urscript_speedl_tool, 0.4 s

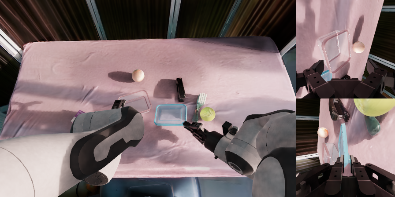R 162 782 212, -63 48 61, 34 88 -34, 11. L -93 706 249, 12 65 75, -16 -73 67, 85. Camera 846, -1 92 40, 100 1 0

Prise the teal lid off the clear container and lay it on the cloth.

speedl(in_tool([0.002, 0.008, 0.004, 0.01, 0.00, -0.02]), a=5) # right
rq_move(254) # right
speedl(in_tool([0.000, 0.000, 0.000, 0.00, 0.00, 0.00]), a=5) # left
rq_move(1) # left
